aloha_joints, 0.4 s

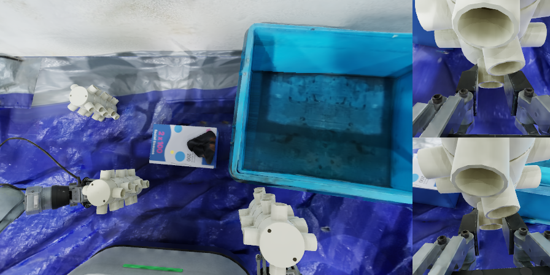R joints -142 80 49 130 14 -1 -15, 162 -281 276, 75 12 -65, 16 -99 0, 22. L joints 82 -44 -9 -86 -3 -16 49, 228 158 110, 12 -77 -62, -99 -15 0, 23. Camera 305 -199 791, 13 11 -99, 2 -99 -11
[1.438, -0.767, -0.166, -1.505, -0.047, -0.286, 0.862, 0.22, -2.480, 1.390, 0.851, 2.269, 0.239, -0.017, -0.263, 0.22]

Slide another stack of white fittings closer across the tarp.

[1.271, -0.894, 0.004, -1.470, 0.131, -0.249, 0.953, 0.00, -2.195, 1.453, 0.814, 2.332, 0.418, -0.360, 0.139, 0.00]
